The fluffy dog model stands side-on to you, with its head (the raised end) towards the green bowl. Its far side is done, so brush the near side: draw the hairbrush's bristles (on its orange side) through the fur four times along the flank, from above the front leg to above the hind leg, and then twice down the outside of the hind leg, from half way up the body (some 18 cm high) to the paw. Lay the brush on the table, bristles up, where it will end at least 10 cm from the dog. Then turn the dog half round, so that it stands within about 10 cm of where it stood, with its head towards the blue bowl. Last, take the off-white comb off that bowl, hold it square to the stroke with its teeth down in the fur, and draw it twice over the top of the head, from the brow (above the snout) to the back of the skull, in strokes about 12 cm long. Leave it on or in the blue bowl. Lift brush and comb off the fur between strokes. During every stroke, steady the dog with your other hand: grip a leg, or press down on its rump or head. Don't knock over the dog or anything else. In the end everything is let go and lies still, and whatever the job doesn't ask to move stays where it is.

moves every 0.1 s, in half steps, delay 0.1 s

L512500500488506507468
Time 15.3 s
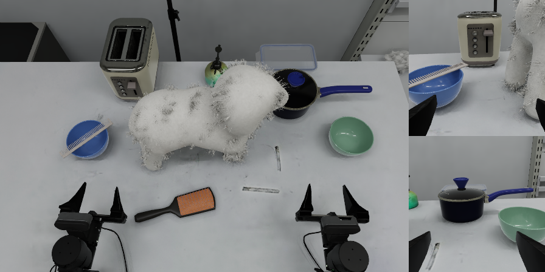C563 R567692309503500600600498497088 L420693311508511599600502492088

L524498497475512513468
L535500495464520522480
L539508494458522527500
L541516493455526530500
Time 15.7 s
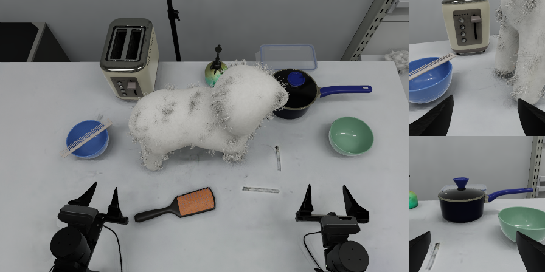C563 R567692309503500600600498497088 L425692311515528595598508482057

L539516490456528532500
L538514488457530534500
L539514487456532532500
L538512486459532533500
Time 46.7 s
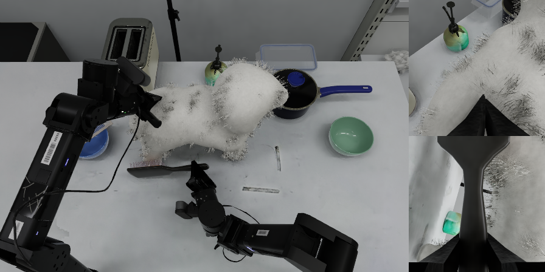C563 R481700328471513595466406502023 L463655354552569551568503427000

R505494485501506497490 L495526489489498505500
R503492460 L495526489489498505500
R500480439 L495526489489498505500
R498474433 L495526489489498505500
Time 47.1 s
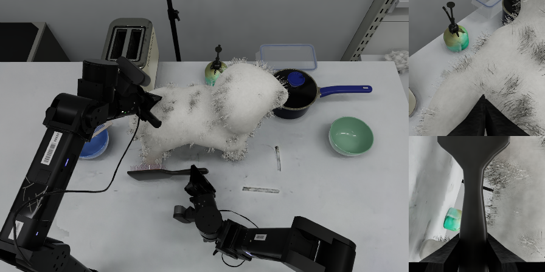C563 R480698322473512596466406502023 L463655354552569551568503427000

R498460444 L495526489487498506500
R501454457 L495526489487498506500
R502472477 L495528489487498506500
R500490493 L495526489489498505500
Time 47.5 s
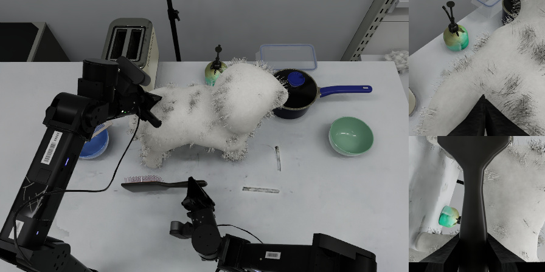C563 R480689313473511596467406502023 L463655354551569551568503427000

R501504502 L495526489489498505500
L495526489489498505500
L495526489489498505500
L495526489489498505500
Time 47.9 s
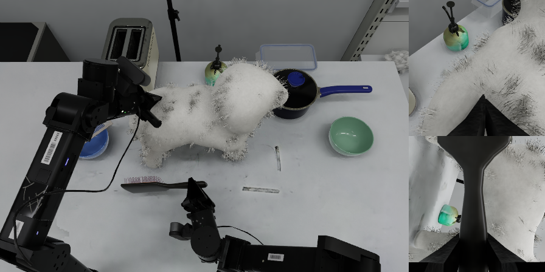C563 R480689312474512596465406502023 L463655354551569551568503427000

L495526489489498505500
L495526489489498505500
L495526489489498505500
L495526489489498505500
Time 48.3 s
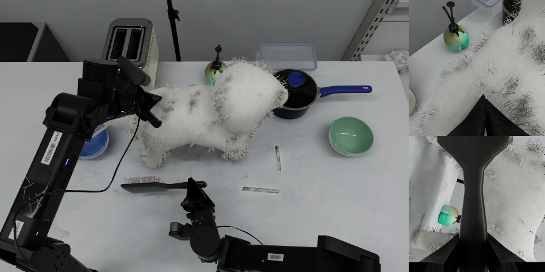C563 R480689313474512596465406502023 L463655354552569551568503427000

L495526489489498505500
L495526489489498505500
L495526489489498505500
R507468484 L490494487489498505500
R513434468501498502490 L485464488489498505500
R518398465504482510490 L487434464487502499500
R519388474503468512490 L491404444492506491500
R510406489511452514490 L514408416491514478540
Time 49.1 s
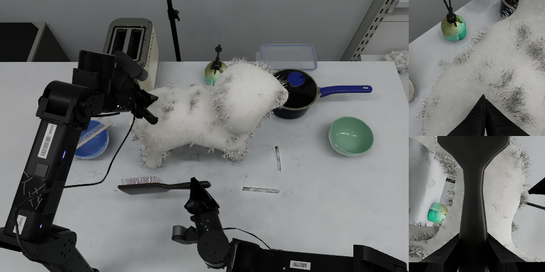C563 R484672308466508594472404498023 L461646349550574545568498427000

R496432500519444512490 L531432395484520470540
R493440493529442512490 L544452385479524463540
R496432482535442514490 L546454381480524461527
R508424467542446514490 L543454381482524460513
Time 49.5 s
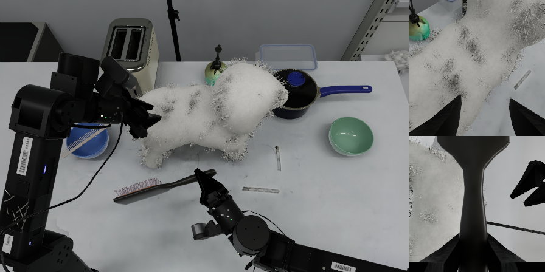C563 R485660309437492577484404477023 L467639330568569526556475421051

R515424455547450511490 L541452380479524459505
R523434443552452508490 L533452380479524459500
R528442435554456504490 L530454378477524460500
R533454425558460502490 L532466378479524463500
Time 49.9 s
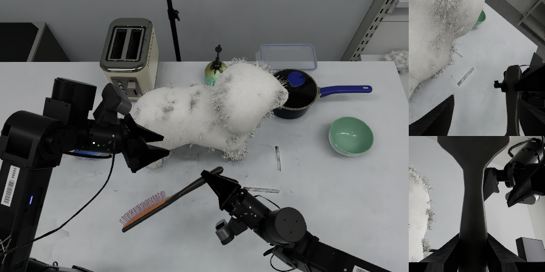C563 R490647301419469550501415448023 L472634308583555505538450422056

R535462419559462501490 L538478380479522466500
R531478429550470497490 L551502400487516472500
R526488439540478496490 L560518418496512479500
R514498465522490498490 L554516450502504485500
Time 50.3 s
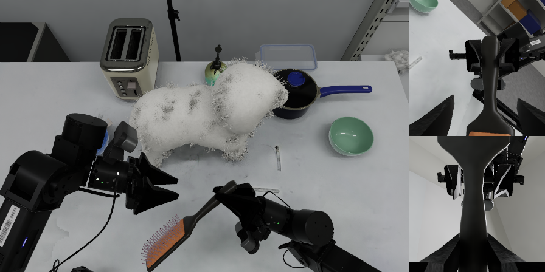C563 R496641289412457521514435426023 L481639287589543487520435427056

R505504485511496498490 L543506471506498487500
R502504499 L524490490507496489500
R500506500 L508478497508496490500
R500506500 L500474500509498492500
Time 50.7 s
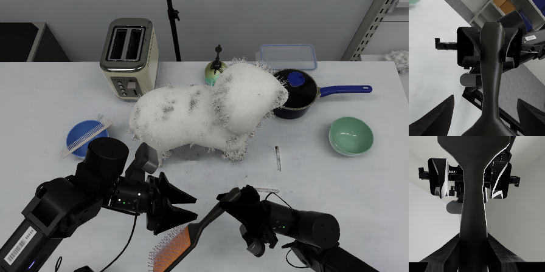C563 R497641287412457517516438423023 L486643284591540488520434428056

R500506500 L499476498509500492500
L499478498509500492500
L499478498507500493500
L499482498506500494500
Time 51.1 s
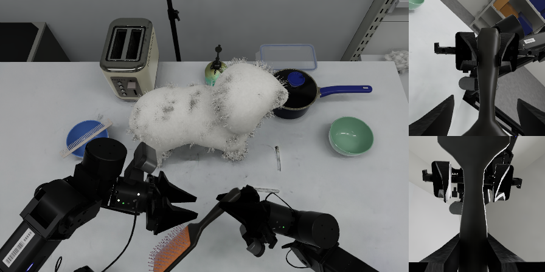C563 R497642287411457517515438423023 L486641284591539489519435426056

L499490498
L499494498
hold
hold
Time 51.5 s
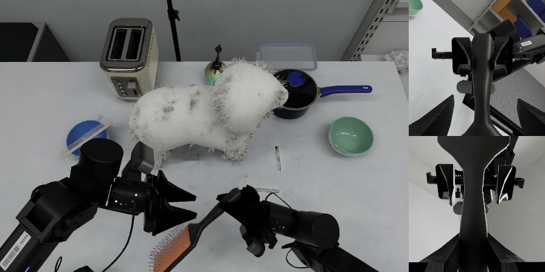C563 R497642287411457517515438423023 L486640284592538490518436425056

hold
L517518489
L534536479500500496500
L537538479501496494500
L532526487503494493500
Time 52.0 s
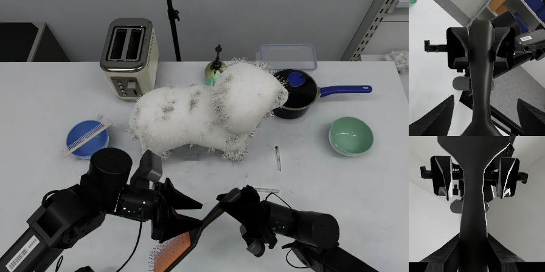C563 R497642287411457517515438423023 L490646280592536488516435426056

L520510497502496496460
L509502504502496499460
L503500505503496501460
L501498502503498501476
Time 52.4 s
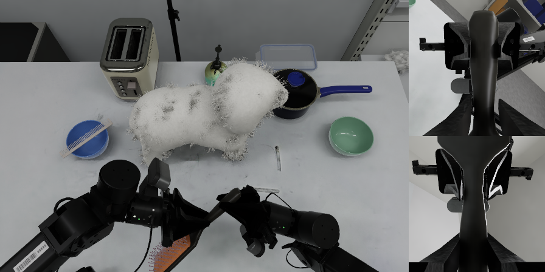C563 R497642287411457517515438423023 L493647279593535490516435426023

L501498502502498499478
L499498503502498499478
L501498502502498499478
R500500500498500501534
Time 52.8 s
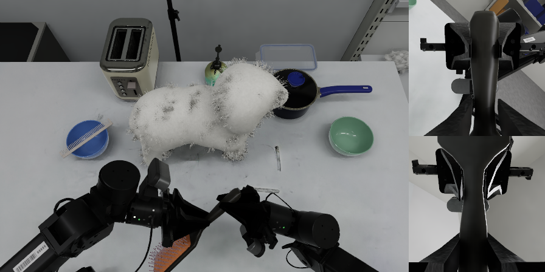C563 R497641287411457517515438423023 L493647279593535490516435425023

R500500500498500501534
R500500500499500498529
R498502497499498498509
hold
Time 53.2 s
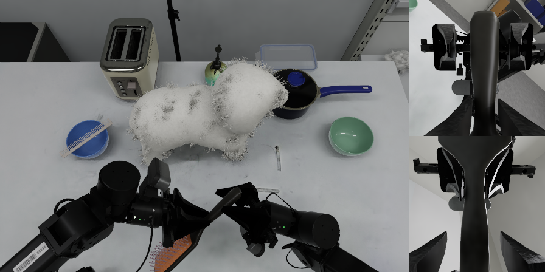C563 R497641287412457519514438423056 L493647279593535491517436425023

hold
hold
L476482515499502503490
L454462531
L445490532511506514490
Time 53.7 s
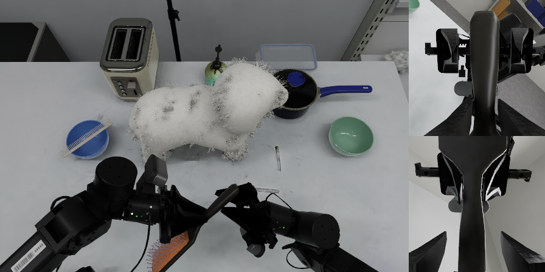C563 R497642287412457518515438423056 L489643284593535492518436425023

L448532523520510525490
R511514517485500498530 L468588506528514537490
R521528534466502495530 L489618493534518543490
R532546548449504494518 L496630486536522546490
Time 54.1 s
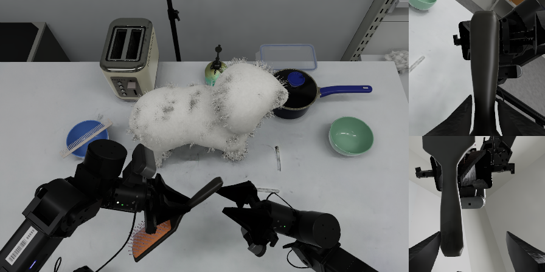C563 R498643289411459520514434426075 L483652286586550493522449417023

R537556552439504493500 L492626486538524545490
R542558552435504498500 L483620485536526543490
R544560548432504500500 L478612483536528543490
R545562542432508505500 L475612487534532540490
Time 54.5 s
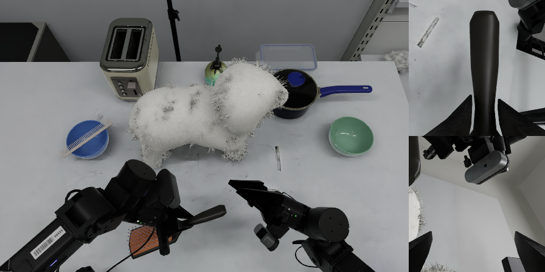C563 R506651298412471537510412454085 L482675282568573494519475405023

R547560537433510506500 L475616490532532539490
R550560535434512511500 L480622494527528532490
R551560532436512514500 L485622498523524526490
R551560525435512517500 L489610502514516515490
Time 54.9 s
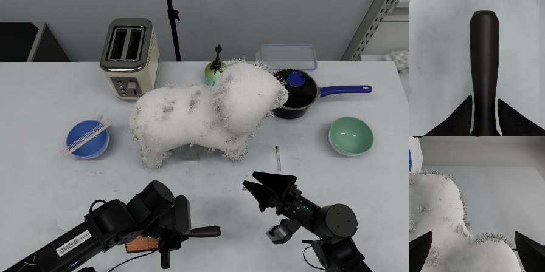C563 R516663306417487554513401496085 L477702279546589497502496400023

R550558520436514519500 L494598501509508506490
R549560519437516520500 L497578499506504501490
R548562517437516520500 L496564498
R543562520436514514500 L496544498
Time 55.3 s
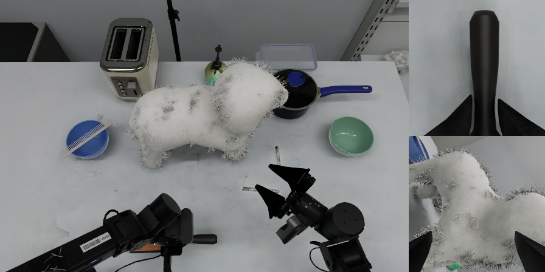C563 R526673310425501566526409531085 L476718278544590499499499400023

R536562524437510509500 L496534498
R527558528436504500500 L497518499500502500534
R520556528437496494500 L497508499501502502534
R511550526440484490500 L497466499501502502528
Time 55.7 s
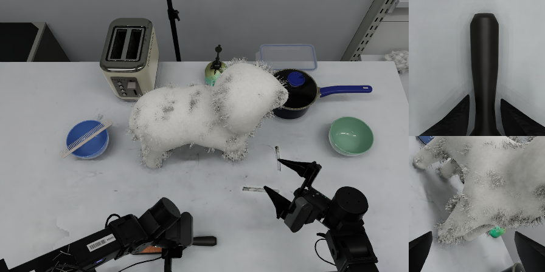C563 R532683316428526564530429563085 L476722278545590500499500400047

R506546525441476489500 L496428498499500503509
R503538527445468495500 L494408494
R503534527449464501500 L486412490494500506500
R504528528449464513500 L484452489494500509500
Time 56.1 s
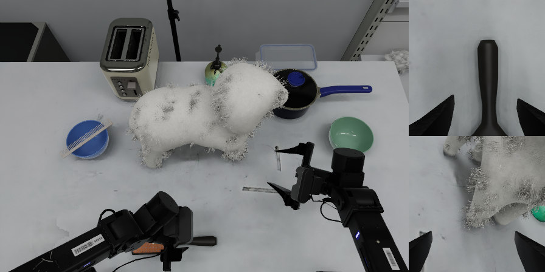C563 R534690323423548542517453586085 L477707279547588502499503400056

R506520532451466524500 L486488490494500506500
R501524547453474534500 L487508491494500506500
R493530561454480540500 L491506494
R457540560468490532500 L494504494
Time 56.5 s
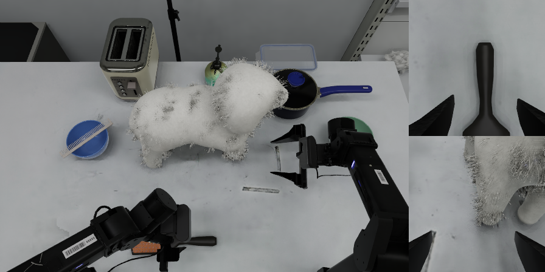C563 R535697333411545511504485599085 L476703279545589501499501400056

R426548551481496522500 L494504494
R417532538492498514500 L497504495
R433522525496500512500
R465508512497502507500
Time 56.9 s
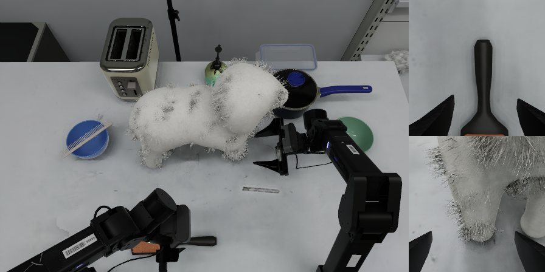C563 R523705342407535503501496600085 L476703278544590500499500400056

R487500506
hold
hold
hold
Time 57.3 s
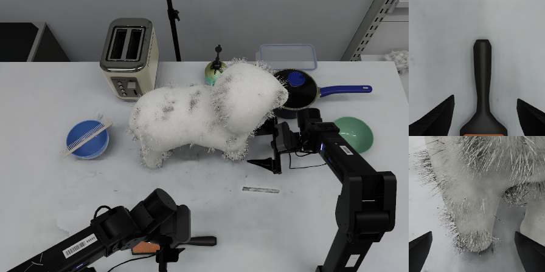C563 R520706343406534503502497600085 L475703278544590499499500400056

R483506499
R467512500
R452514502
R451514505
R461514506
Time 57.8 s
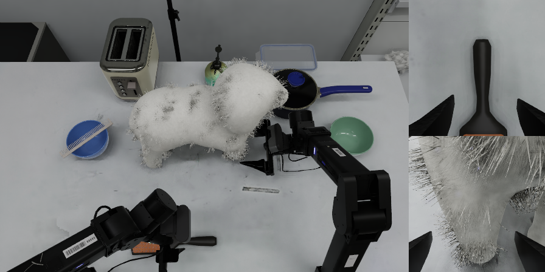C563 R513708343406533502502498600085 L475704278544590499498500400056

R468512506
R484508505500502500460
R493506504500502500460
R499506503500502500460
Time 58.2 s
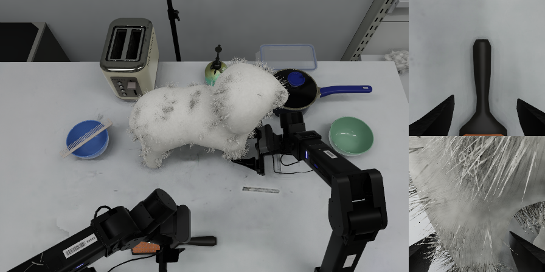C563 R509709343406533503502497600070 L475704278544590499498500400056

R498506501500500500460
R500506500501500497460
R500506500501500497460
R500506500501500497460
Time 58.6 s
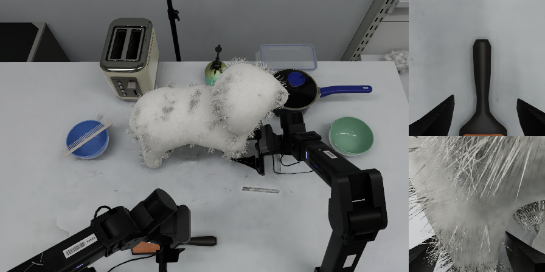C563 R509709343405532503502498600064 L475704278544590499498500400056

R500506500
R497506495499508498490 L489490512500494500500
R494506487499516498490 L479482523501486497500
R488504477501528497490 L463472535502476496500
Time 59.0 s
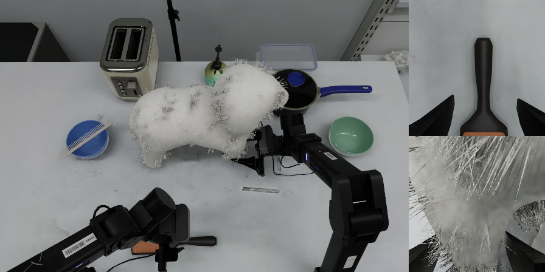C563 R509709342405531506506498600063 L474702280544590501503500400056

R484502475501538497490 L456466539501472494500
R481502477499544498490 L447464540500468496500
R482502483499548498490 L442462536500468496500
R482502486499550498490 L439462531500466496500
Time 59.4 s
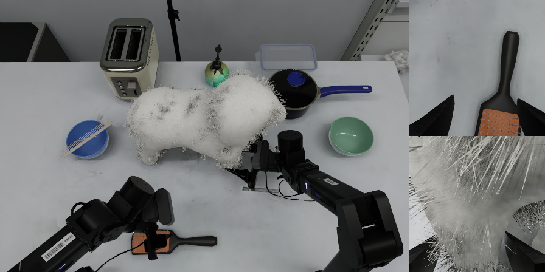C563 R504709334409532526526497596063 L464696288546588511522500403056

R483502487499552498490 L438462529501466494500
R484502489497552499490 L436466526501466494500
R485502491497554499490 L436466526501464494500
R485502491497554499490 L437468528502466492500
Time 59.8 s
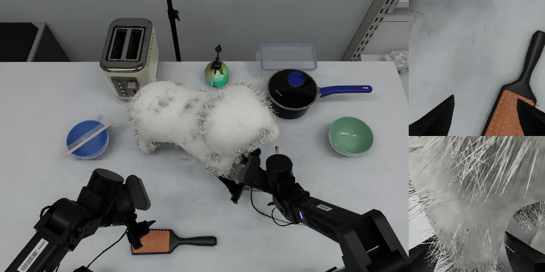C563 R499709329420533549551496586063 L453689294545586523544500410056

R485502491498552501490 L438468529502466492500
R486502492498552501490 L437472532502468492500
R487502494498552501490 L440474535505470492500
R487502494498552501490 L440478540506474491500
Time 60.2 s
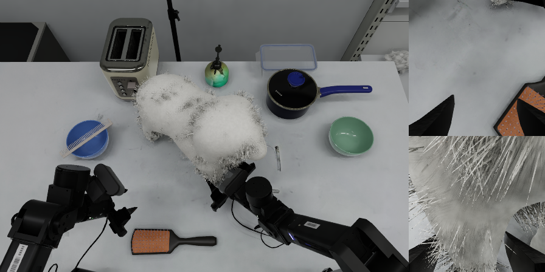C563 R493709325436534570573496569063 L441684300543583534564498424056

R486502497498552501490 L440480544506478491500
R486500500498552501490 L443486548506482491500
R486502500498552501490 L444488549509486492500
R487504501498550501490 L443492552511488491500
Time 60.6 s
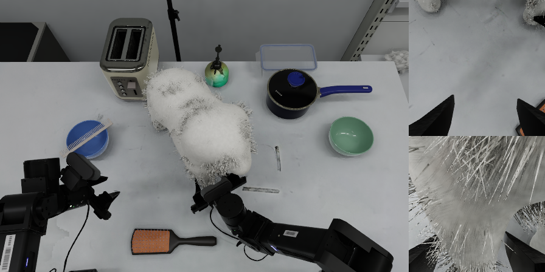C563 R486709324459534585589495545063 L429682309543580542575495434056

R485502502500550500490 L443492552512490493500
R486502504500550500490 L440494547513492494500
R486504504500550500490 L436496545513492494500
R487504506500548500490 L434498541513492494500
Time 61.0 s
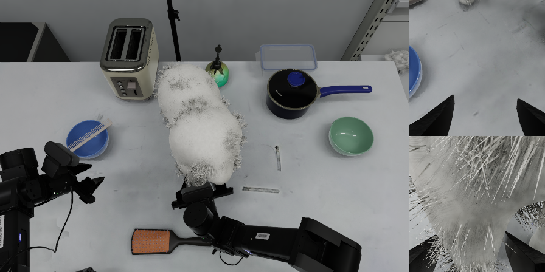C563 R480709324484533593598495519063 L417682318543575550580494441056

R488504507498548501490 L432498538516492495500
R494504506498540501490 L430496532517490497500
R498504504500532500490 L428498528515490498500
R506504501500520500524 L425498523515492498500
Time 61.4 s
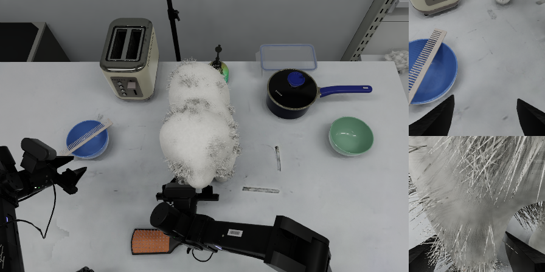C563 R476709325507534594600495495063 L404682324541570558585494447056

R508504502500510500524 L425500519515492498500
R506492472500498500520 L424500514515490498500
R501474445502492503500 L424500510516490499500
R514462416503480505500 L428502505514492500500
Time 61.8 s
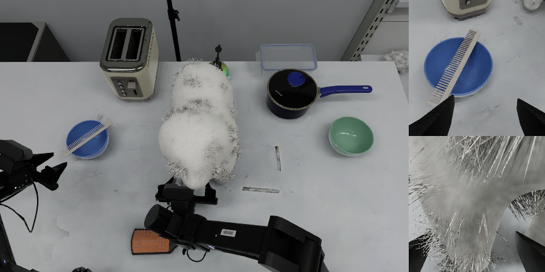C563 R477709320508534594600493495086 L389683327538564567589496454056

R530460408502472503500 L431502503514492500500
R561466438500464504500 L446500501513494501500
R581476468499456506500 L455498500511496503500
R598482491501450506500 L477498500507498503500
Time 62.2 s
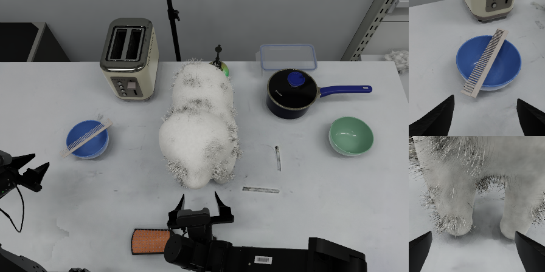C563 R490704306488535593598492516086 L378684327534559573591499458056

R601478491501442506500 L491498501
R582478496501440506500
R563482498503442505500
R538492504504444502500
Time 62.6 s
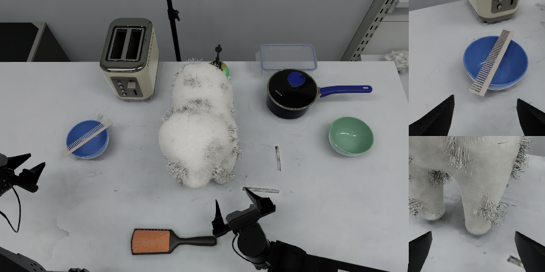C563 R508702306461535585590496543086 L377684327533559574591500459056

R523494507503446501500
R506496513501446502500
R496494517502446503500
R487494525503442505500
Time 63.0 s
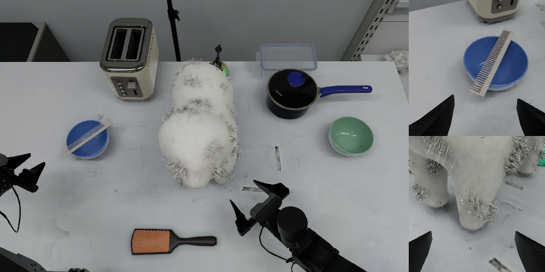C563 R515705310436538567571497570086 L377684327533559574591500459056

R482484532508438509500
R483482537510434508500
R485484536510430508500
R488488534509432506500
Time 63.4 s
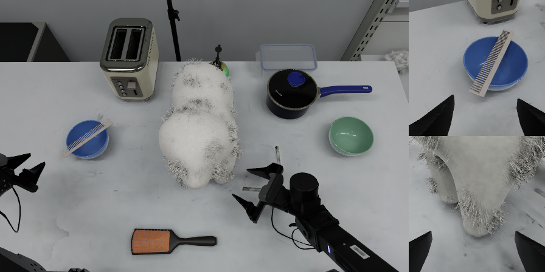C563 R513705319415536538541499591086 L377684327533559574591500459056

R490496530506434506500
R493496519506448506500
R496494509506460506500
R499490498503476505500
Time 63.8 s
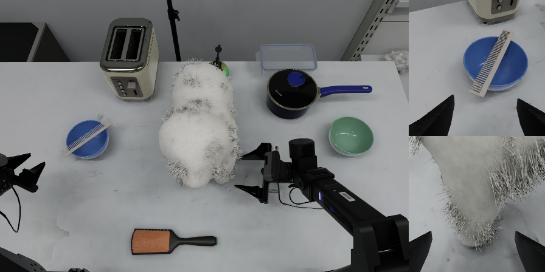C563 R512707325407535509510499600086 L377684327533559574591500459056

R500488496503490505500
R500486496503496505500
R499486498503498505500
R499488498503498505500
